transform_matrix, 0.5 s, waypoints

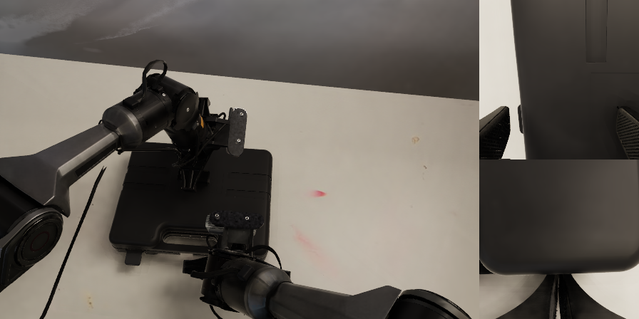R 279 -11 17, 40 -2 -92, 0 -100 2, 0. L 456 70 80, 26 -13 -96, -97 1 -26, 77. Camera 13 -43 736, 56 7 -82, 12 -99 0
right matrix: 0.919 0.000 0.395 0.279 0.009 -1.000 -0.021 -0.011 0.395 0.023 -0.918 0.017; gripper: 0.000
left matrix: -0.043 -0.965 0.258 0.456 -0.991 0.009 -0.131 0.070 0.124 -0.261 -0.957 0.080; gripper: 0.077

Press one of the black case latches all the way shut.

right matrix: 0.918 0.026 0.396 0.260 0.031 -1.000 -0.005 0.024 0.396 0.017 -0.918 0.046
left matrix: -0.042 -0.979 0.197 0.445 -0.994 0.022 -0.103 0.072 0.096 -0.200 -0.975 0.052; gripper: 0.076
